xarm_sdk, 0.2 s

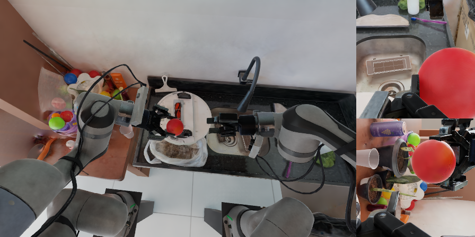R 326 -68 371, -1 97 -26, 0 26 97, 88. L 323 61 340, 1 -91 -42, -100 -1 -1, 68. Camera 66 18 949, 44 5 -90, 10 -99 0
right.set_servo_cartesian([326.5, -68.4, 370.7, 104.9, 0.0, -179.2])
right.set_gripper_position(850)
left.set_servo_cartesian([323.1, 60.8, 339.9, -178.8, -65.1, -90.4])
left.set_gripper_position(654)

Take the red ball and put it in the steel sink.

right.set_servo_cartesian([325.0, -40.6, 364.3, 104.9, 0.1, -179.1])
left.set_servo_cartesian([323.1, 60.8, 339.9, -179.1, -65.1, -90.2])
left.set_gripper_position(530)
